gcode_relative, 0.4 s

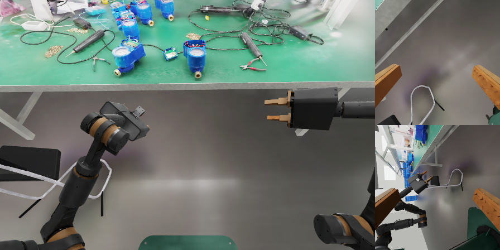R 537 -251 166, 32 86 -40, 0 -42 -91, 72. L 600 190 31, 61 -11 -79, -57 -75 -33, 72. Base. Head 0 55. Camera 191 0 587, 57 0 -82, 0 -100 0

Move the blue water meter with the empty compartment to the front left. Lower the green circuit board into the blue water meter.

T1 G91 G1 X0.0 Y0.0 Z0.0 A0.0 B0.0 C0.0 S71.8
T2 G91 G1 X-12.8 Y-49.0 Z130.1 A11.9 B-4.6 C-13.5 S72.0
